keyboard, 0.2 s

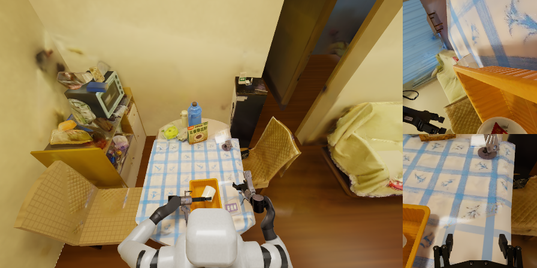R 274 1088 541, -18 59 78, 98 2 21, 71. L 68 1153 459, 92 32 21, -38 85 37, 7. Camera 1254, 1 74 68, 100 -1 0

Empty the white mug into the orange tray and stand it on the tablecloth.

L> a3 f2 w5 i5 e2 j2 x7
